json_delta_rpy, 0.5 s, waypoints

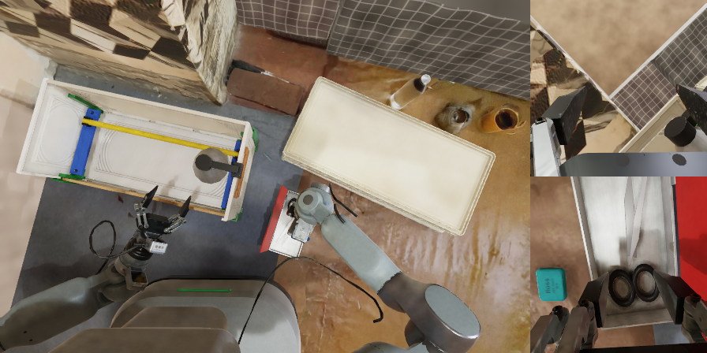R 249 -298 76, -14 6 -99, 40 92 0, 47. L 327 37 415, 79 -55 27, -26 -70 -67, 89. Camera 303 -199 1137, 9 2 -100, 0 -100 -2

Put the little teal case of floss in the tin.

{"right": {"position": {"x": -42.3, "y": -112.0, "z": 6.6}, "rotation": {"roll": -10.4, "pitch": -21.0, "yaw": -1.5}, "grip": 0.69}, "left": {"position": {"x": -0.2, "y": -0.1, "z": 0.0}, "rotation": {"roll": -0.1, "pitch": 0.1, "yaw": -0.1}}}
